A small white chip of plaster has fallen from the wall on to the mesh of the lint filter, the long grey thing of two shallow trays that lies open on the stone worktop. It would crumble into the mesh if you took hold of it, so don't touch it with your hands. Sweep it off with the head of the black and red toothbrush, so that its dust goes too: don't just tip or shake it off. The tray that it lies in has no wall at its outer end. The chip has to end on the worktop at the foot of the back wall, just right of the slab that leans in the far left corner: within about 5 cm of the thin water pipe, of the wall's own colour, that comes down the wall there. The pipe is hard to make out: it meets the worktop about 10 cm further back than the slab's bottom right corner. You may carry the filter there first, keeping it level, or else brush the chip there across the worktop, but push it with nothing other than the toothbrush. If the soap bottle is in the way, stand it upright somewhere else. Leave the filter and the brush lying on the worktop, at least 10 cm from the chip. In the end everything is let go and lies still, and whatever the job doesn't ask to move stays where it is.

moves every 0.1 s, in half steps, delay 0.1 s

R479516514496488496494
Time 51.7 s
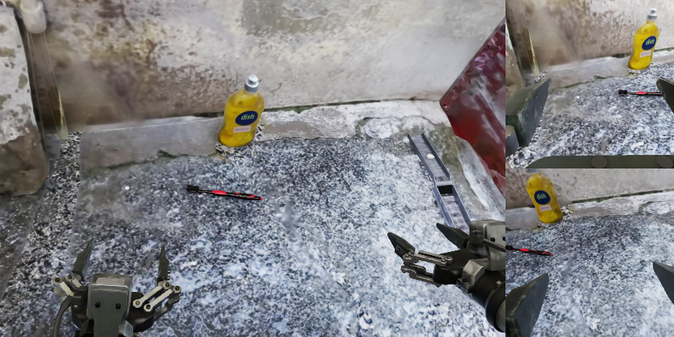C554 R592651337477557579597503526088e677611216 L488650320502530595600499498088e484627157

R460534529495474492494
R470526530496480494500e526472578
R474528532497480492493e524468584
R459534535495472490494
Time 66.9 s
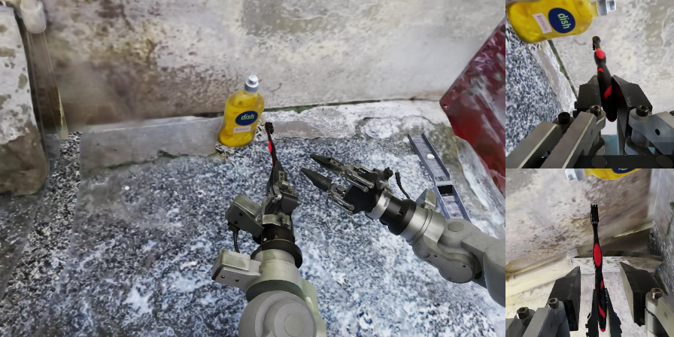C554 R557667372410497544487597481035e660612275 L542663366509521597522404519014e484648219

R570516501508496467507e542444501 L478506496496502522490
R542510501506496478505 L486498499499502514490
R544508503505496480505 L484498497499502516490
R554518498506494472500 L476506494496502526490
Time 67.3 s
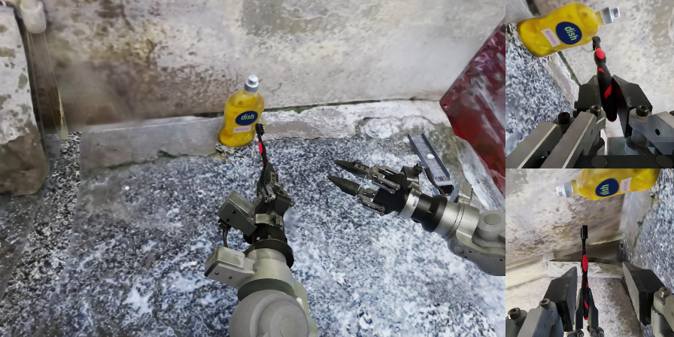C554 R569670372410512542506599485042e668603274 L538664366507524597534408520014e480647220

R548510504503498480500 L482502499497502518490
R546508503505498480505 L484500499499502516490
R552518498506494472500e522458502 L476502496496502526490
R546510505505498480500e516464503 L482504497497502518490
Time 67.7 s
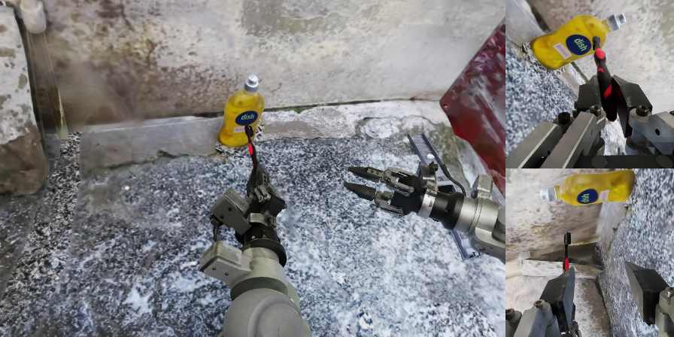C554 R579674372412526540523597489046e672598273 L533666365504528596548415523014e475646222

R546510505506498478500 L486498499499502516490
R554518498506494470500 L476506494496502526490
R546506503505496480500 L482504497499502518490
R546506505505498480507 L484502497499502516490
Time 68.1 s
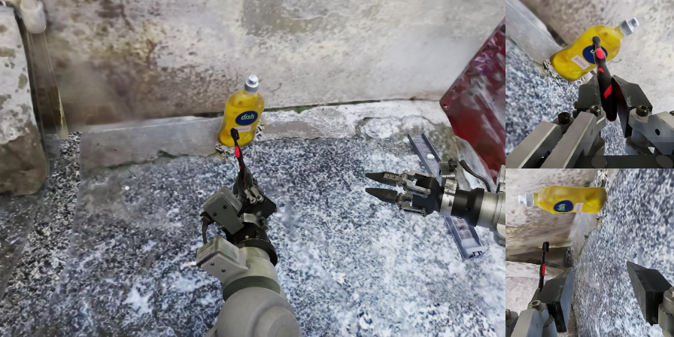C554 R590677373417539539540592493048e675591272 L528667364500531595561425524014e471644223

R556520498506496470507 L476506494496502526490
R546508503505498480505 L480502499497502518490
R544506505505496482505 L484500499499504516490
R556518500506494472500 L476506496496502524490
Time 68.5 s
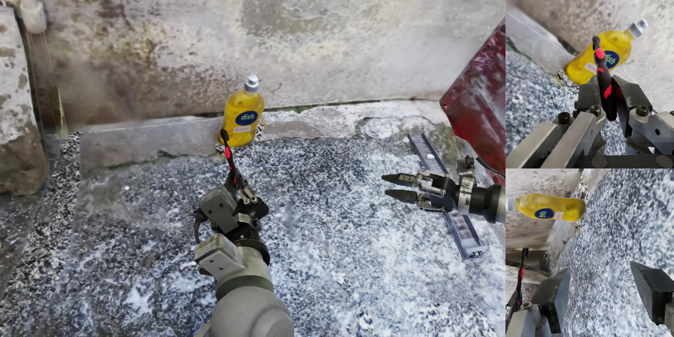C554 R599680373423550539553585498054e678586271 L524668364497533594571435525014e468643225

R546510503503498480500e508472499 L480506497497502518490
R544508503505498480500e508472499 L484502497497502518490
R554516500506494470500 L474506494496502526490
R544508503505498480500 L484502497499502516490
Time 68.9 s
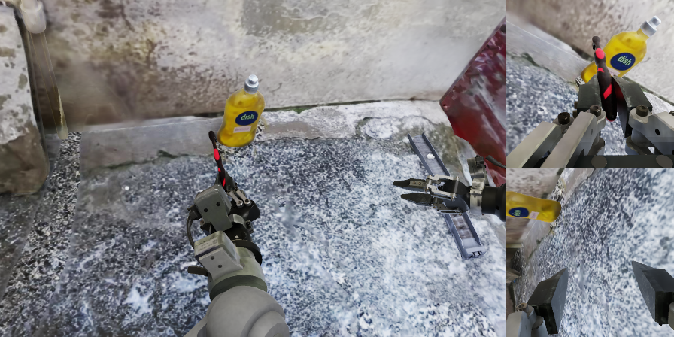C554 R610684373431561539567574502057e680582270 L520670363492535593581448526014e464641226

R542506505505498480507 L482504497499502516490
R556518500506494470507 L474508496496502526490
R542508503505498480505 L482506499497502518490
R544508503505498482505 L482506499497502518490e492496499
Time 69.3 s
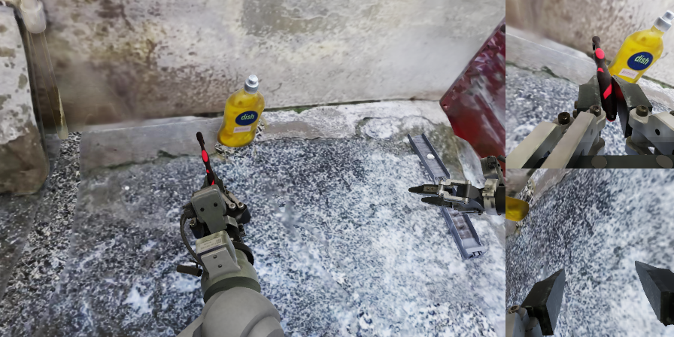C554 R620686374442571540579561507063e681579269 L515671362488535593588461526014e462640227

R556518500506494472500 L472508496496502526490e490494499
R544510503503498480500 L478508494497502516490
R540508503505498480505 L480508495497502518490
R556516502506496472500 L474508496496502526490
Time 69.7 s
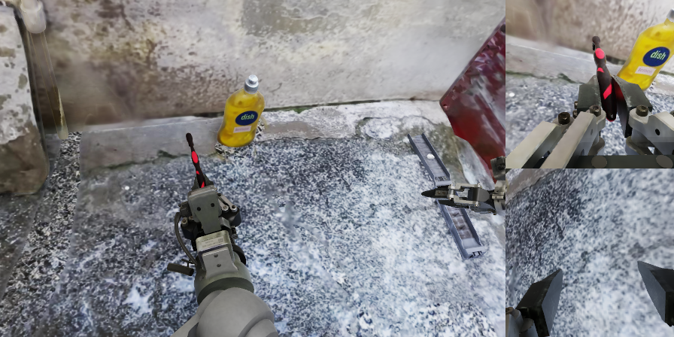C554 R630689374452577542587548510067e682577267 L511672362484536592593475526014e460639227

R542510499503496482500 L482506499497502516490
R542508501505496480500 L480508499497502516490
R560516502508496471500 L476508496496502524490
R540510501503498480500 L482506497497502516490
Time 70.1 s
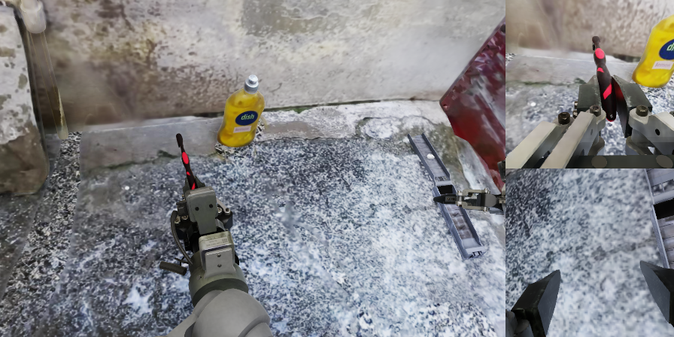C554 R641692375465583544594532515070e683576266 L507673361479535591596490525014e458638228

R534508501503498484507 L490504497499502508490
R542510503505496480507 L492502499499502508490
R544512499503496480505 L492506497497502508490
R524508500503498488500 L494502500
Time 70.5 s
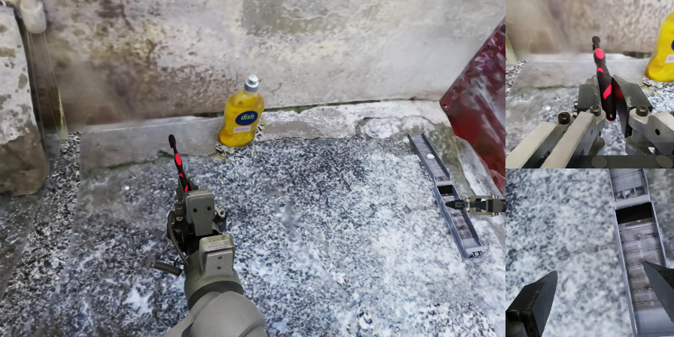C554 R650694375476586546597518517075e684575266 L504674361477535591597499525014e457637229

R518506501503498490500
R522508500503498488500e498490506
R522508500501498490500e498490506 L498500500500500502490
R516504499501498492500
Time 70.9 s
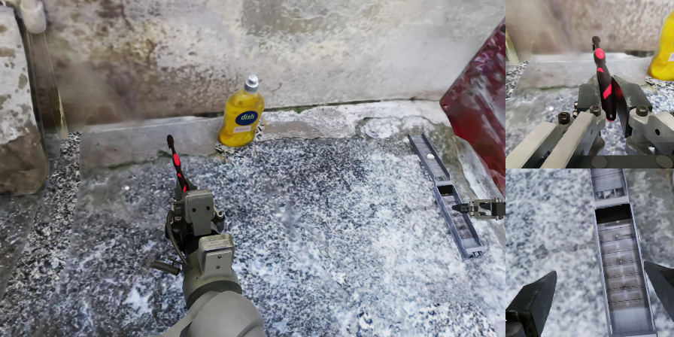C554 R655695375483586547598510518076e684574266 L504674361477535591597500524014e457636229

R514502503503498492500
R514504501503498492500
R514506501501498492500
R514506499501498492500
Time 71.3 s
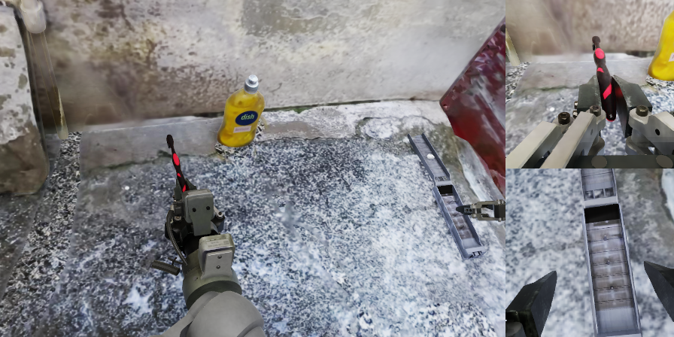C554 R658696375487587548598504519076e684574266 L504674361477535591597501524014e456636229

R510504501
hold
hold
hold
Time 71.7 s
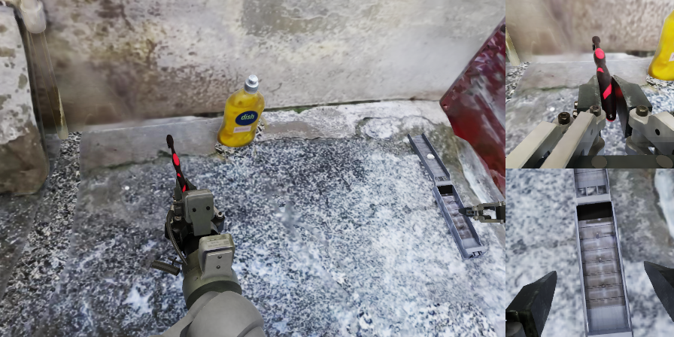C554 R660696375489587548598501520076e683574266 L504674361477535591597501524014e456636229

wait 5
R497514520516500503500
R493526542531500508500
R493546534533500508500
R498550532532500506500
R496552522524500506500
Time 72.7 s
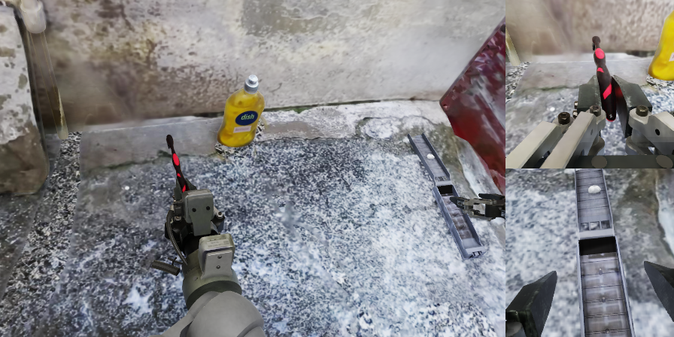C554 R658699386484572567598502521076e681579268 L503674361477535591597501524014e456636229

R499548516516500503500
R503532508508502501500
R504526504
R504524506
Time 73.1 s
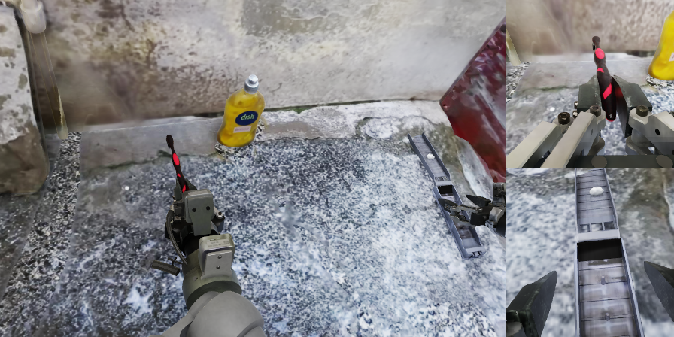C554 R657707389483565574598501522076e677587272 L503674361477535591597501524014e456636229

R500524506
R500514504
R500504502500500502460
R502500502500500502460
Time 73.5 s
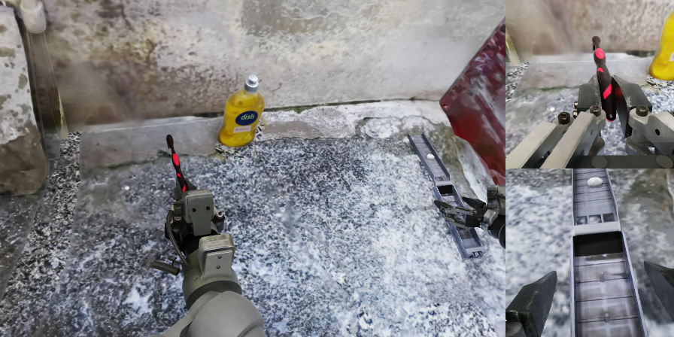C554 R657710390483565574598502522072e675590273 L503674361477535591597501524014e456636229

R504500500500502500460
R500500500500502500460
R498500500500500502460
R500500500500500502460
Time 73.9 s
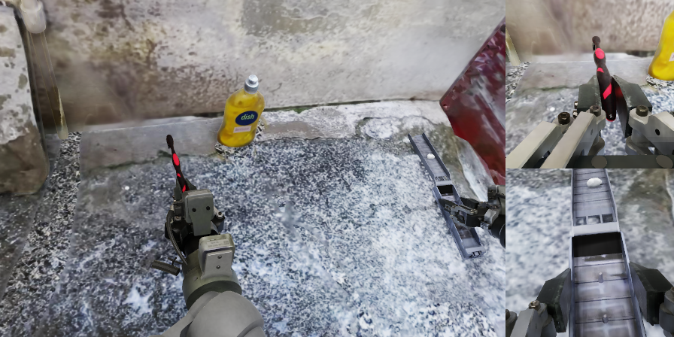C554 R657710390482564574598502521049e675590273 L503674361477535591597501524014e456636229

R504492500
R502484500
R500476500
R502472504
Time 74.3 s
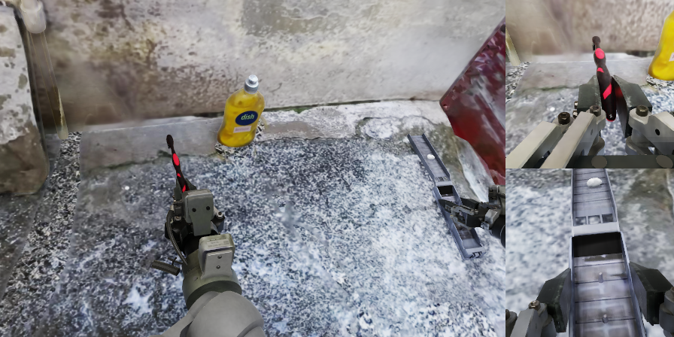C554 R657709389482565574598502521049e676589273 L503674361477535591597501524014e456636229

R502482504
R502490504
R502494504
R502494504
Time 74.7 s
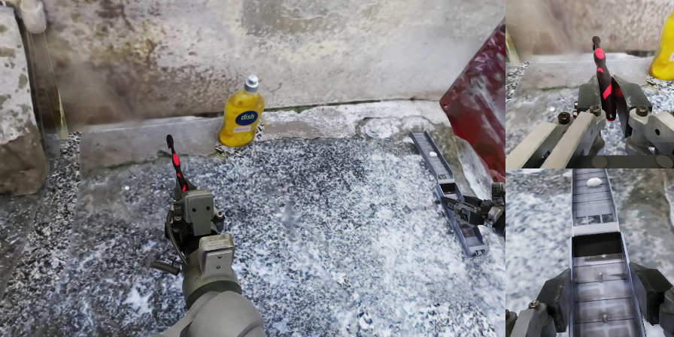C554 R657707390482565574598503521049e677588272 L503674361477535591597501524014e456636229

R502494504
R502494502
R502496502
hold
hold
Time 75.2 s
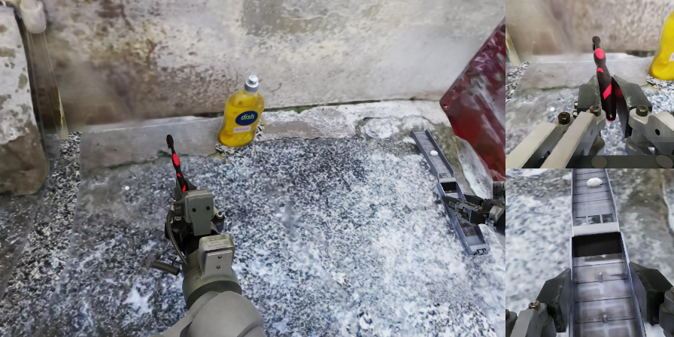C554 R657706390482564574598502521049e677587272 L503674361477535591597501524014e456636229

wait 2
R496498498500498500490
R494496496502496500490
R485490491502490500490
R477490484504484500490
R467488482504478500490
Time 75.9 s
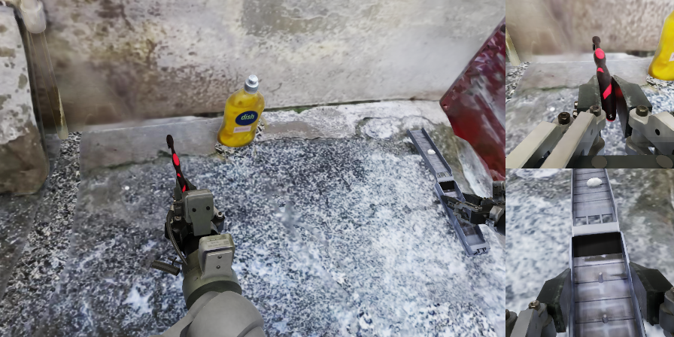C554 R655705389478563574596502527049e678587271 L503674361477535591597501524014e456636229

R462490477502476502490
R450492474502470502490
R440494471502466500490
R438500475502468500490
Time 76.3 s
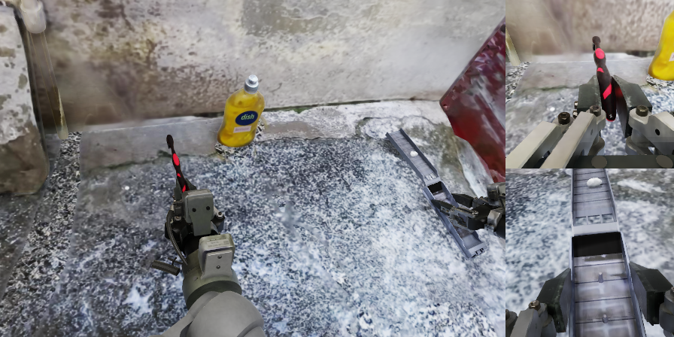C554 R644702384463561569589502546049e678585271 L503674361477535591597501524014e456636229

R433500479500468500490
R445502484500476500490
R443500488500478500490
R433504485500474500490
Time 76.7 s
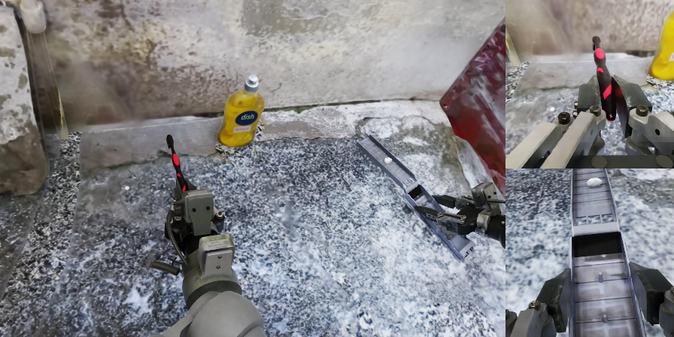C554 R632702380449561561578502563049e677586273 L503674361477535591597501524014e456636229

R435502489500476502490e487516509
R434502491500478500490e487518509
R434502491500480500490
R430502491500480502490
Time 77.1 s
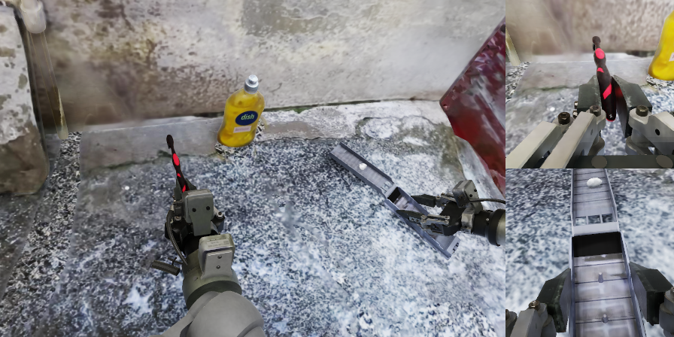C554 R621702378441562552567502574049e675588275 L503674361477535591597501524014e456636229

R428500495500480502490
R428500497500480500490
R426500495500482500490
R426500497500484500490
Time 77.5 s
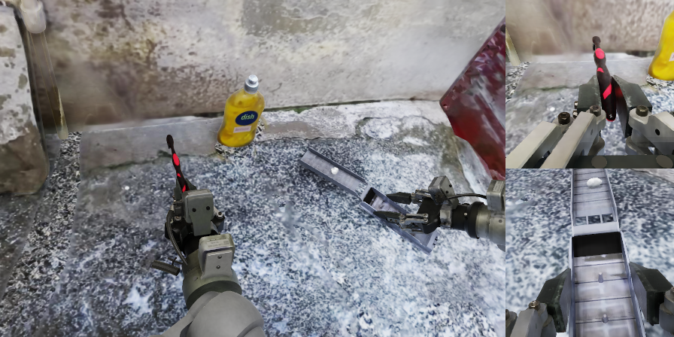C554 R605702376433561542554502584049e671590280 L503674361477535591597501524014e456636229

R424502496500484500490
R422502496500484502490
R424502498500484502490
R426502501500486500490
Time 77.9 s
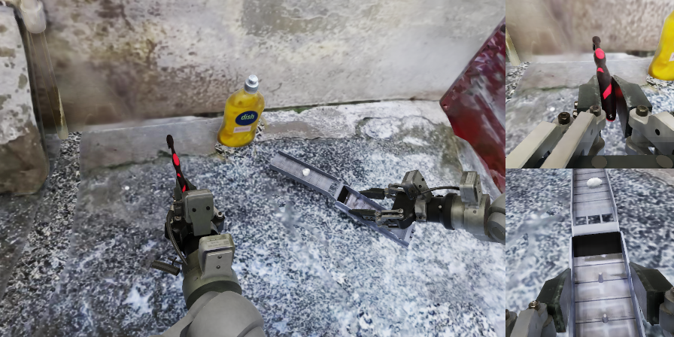C554 R590702375428561534545502590049e665592284 L504674361477535591597501524014e456636229

R422500502500486500490e466522520
R419502504500488500490e464524519
R419500508500492502490
R421502506500490502490
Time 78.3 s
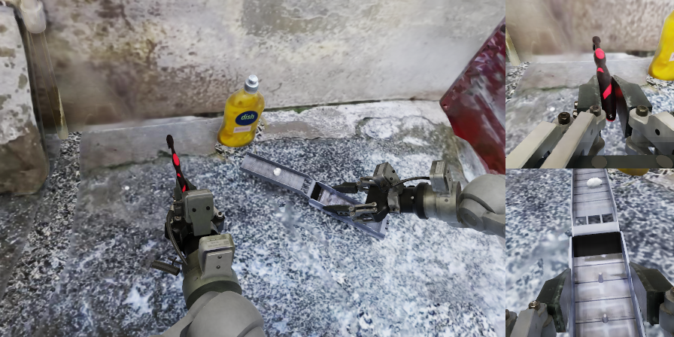C554 R576702376426561528536502593049e659595289 L504674361477535591597501524014e456636229

R450498504500492500490
R449498508500494500490
R439502510500494500490
R419502508500492500490
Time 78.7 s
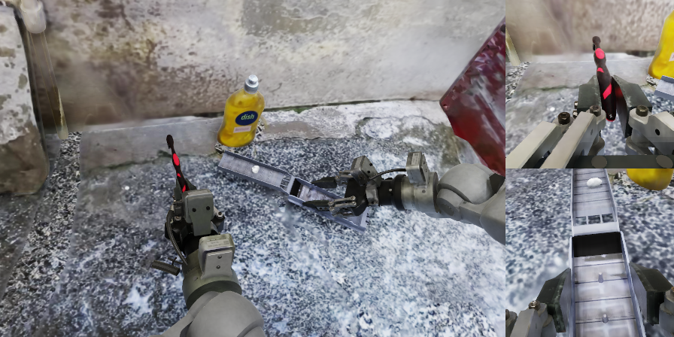C554 R565702378425561524532502595049e652597293 L504674361477535591597501524014e456636229

R446500504
R449502508500496500490
R441508512498496498490
R429506509
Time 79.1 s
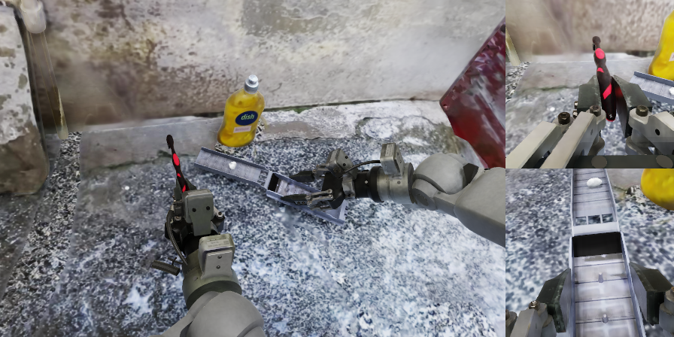C554 R553703380424562521529502596049e644599297 L504674361477535591597501524014e456636229

R427508511500496498490e445522514
R433514515
R451508508
R462514503498498498490
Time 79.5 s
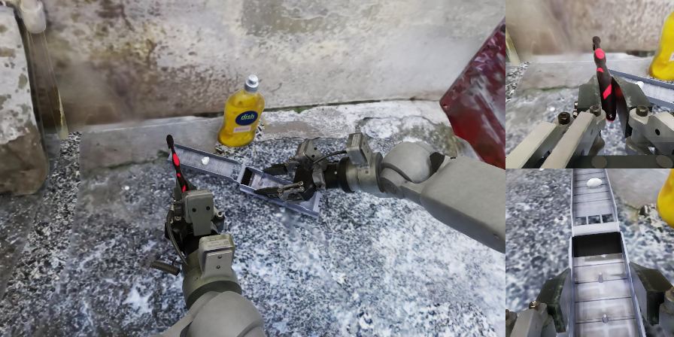C554 R540704382425563520526501596049e634603300 L504674361477535591597501524014e456636229

R465520509
R460520505
R470522500498500498490
R488524499
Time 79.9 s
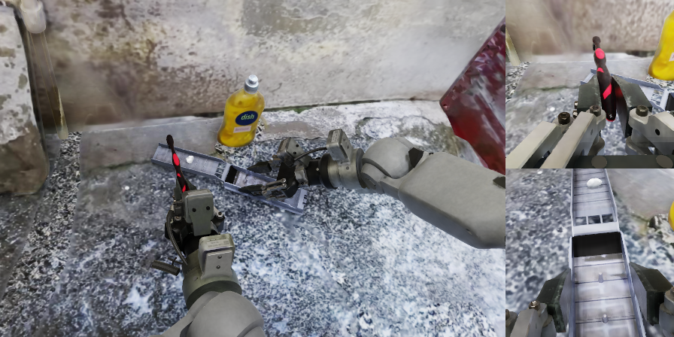C554 R533707384425564519526502597049e626605301 L504674361477535591597501524014e456636229

R494520498
R496516494
R498514494
R496508494500498500526
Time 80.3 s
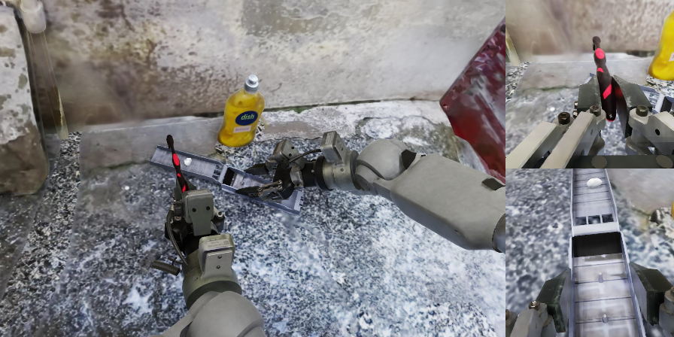C554 R533709385426565519527502596049e622606301 L504674361477535591597501524014e456636229

R496506494500498500526
R496506494498500500523
R496506494498500500509
R496506494
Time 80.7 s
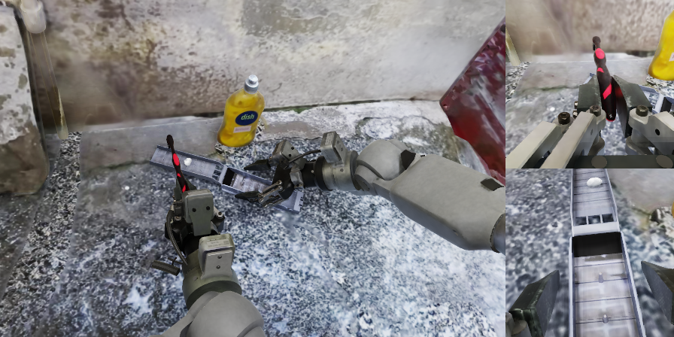C554 R533710385426565519526502596072e622607301 L504674361477535591597501524014e456636229

R498504494
R500502496
hold
R512474499
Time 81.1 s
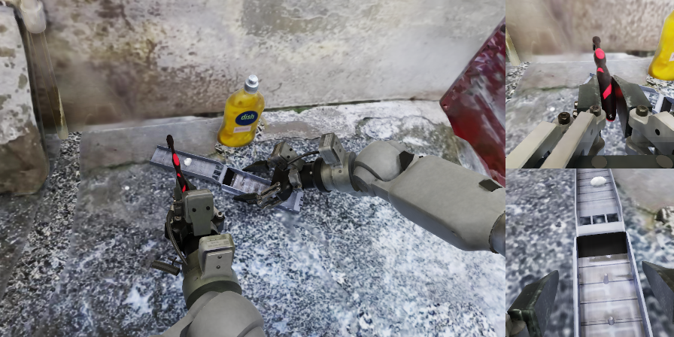C554 R532710384426565518526502597073e623606301 L504674361477535591597501524014e456636229

R522446496
R538422495504500506500
R547414491505498512500
R563414487505500514500
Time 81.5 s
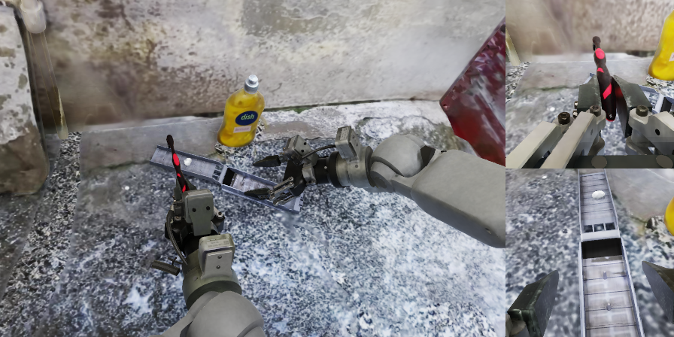C554 R538700382425563519526502596073e634601300 L503674361477535591597501524014e456636229

R569408485505500516500
R573408483505500518500e594476455
R573410485505500518500e586480450
R543446493503500510500
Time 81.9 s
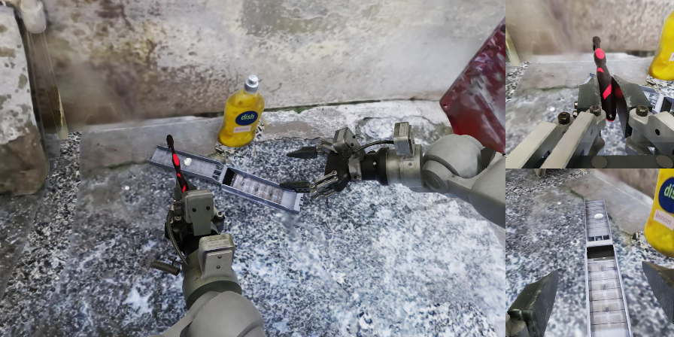C554 R551683379418553520526503597073e652595294 L504674361477535591597501524014e456636229

R514480499
R492494495
R496496500
R496496500
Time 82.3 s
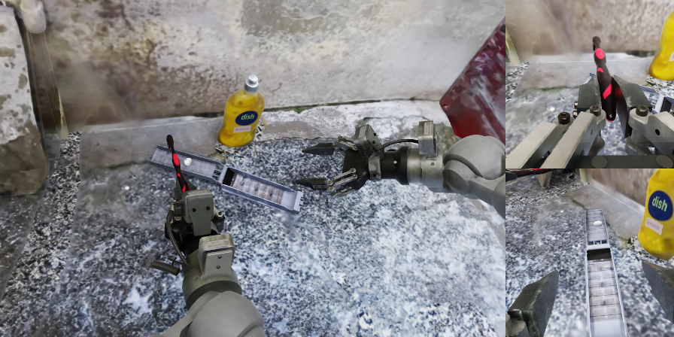C554 R555679378416551521526503597073e657594291 L504674361477535591597501524014e456636229

R496496500
R498496500
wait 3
L502502502e502502498
L505502510502506500490e502502496
L508504523502512498490e505504490
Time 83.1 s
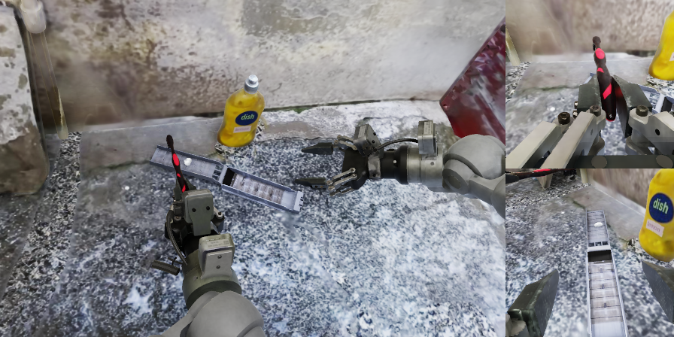C554 R555679378416551521525503597073e657594291 L504674361478535591597501523014e456636229

L506508529500514498490e507506486
L504510532500516498490e509508485
L508514533498520496490e511510481
L502522530496522498490e512510479
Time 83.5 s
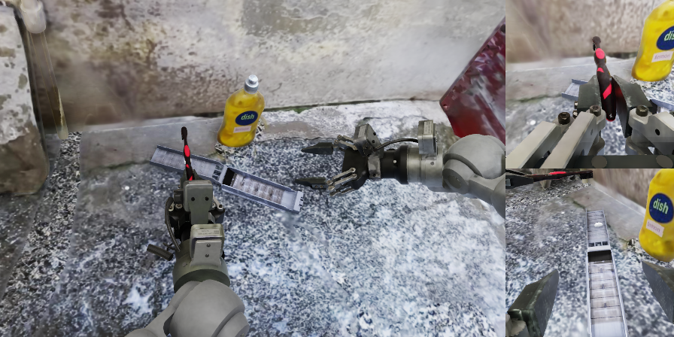C554 R555678378416551521525503597073e657594291 L507676367491534593599499510014e458637227

L498526524496522496490e512510477
L495532516494522496490e512510477
L492538505492522495490e512508477
L490538499492520493490e512508477
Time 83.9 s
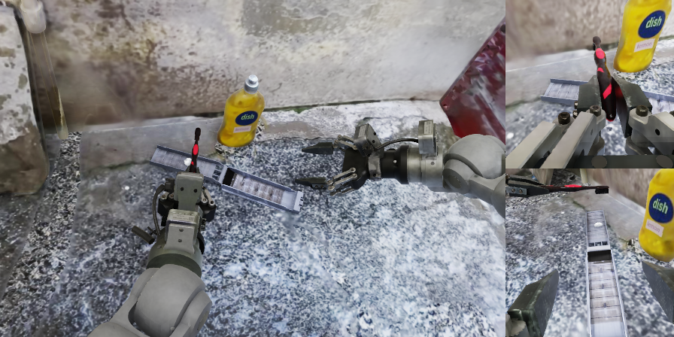C554 R555678378416551521525503597073e657594291 L509681371509537592600496492014e460639222

L487540491492518493490e512508479
L487536487490516493490e509506481
L487532485492512495490e509506485
L491520489494508496490e507504488
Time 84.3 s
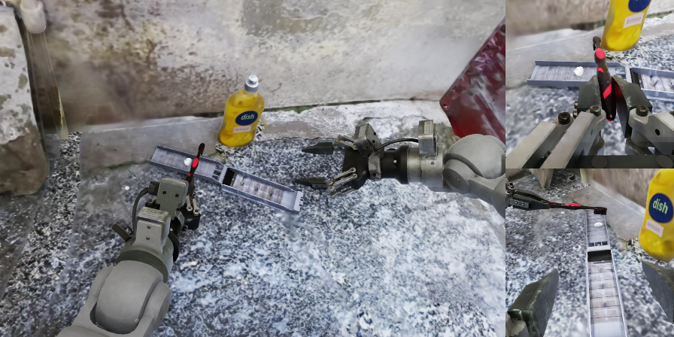C554 R555678378416551521525503597073e657594291 L508688370524542588597491478014e461640218

L495516490496504496490e505502492
L496506498e502502496
hold
hold
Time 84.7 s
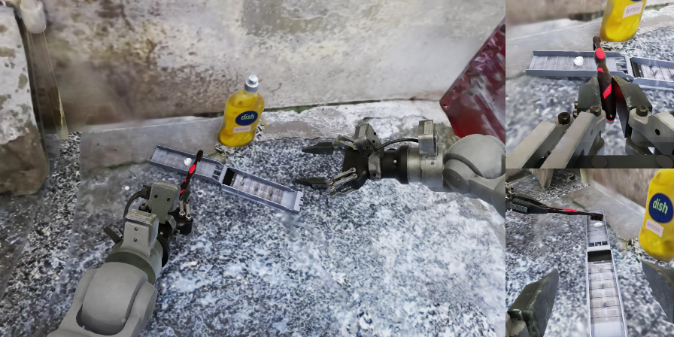C554 R555678378416551521525502597073e657594291 L507691368527543586596488476014e462641217

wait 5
L502518498500502502490
L504538498
L500542498496502500490
L496532500494502500490
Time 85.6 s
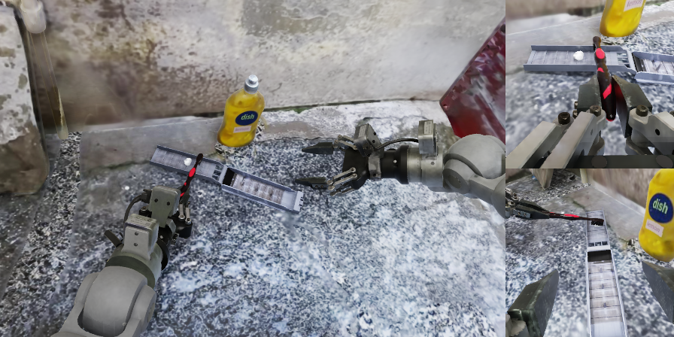C554 R555678378416551521525502597073e657594291 L507695368527543586596489475014e463641218

L481516507
L477510508
L467508510
L459510509
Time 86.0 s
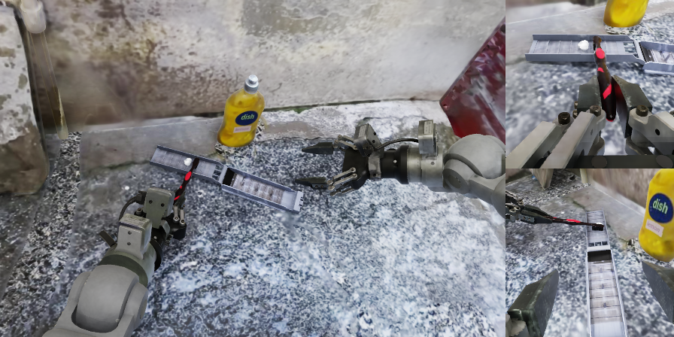C554 R555678378416551521525502597073e657594291 L505698369529544585596488474014e462641219

L453510511
L449510512502500500490
L447510514
L445510514
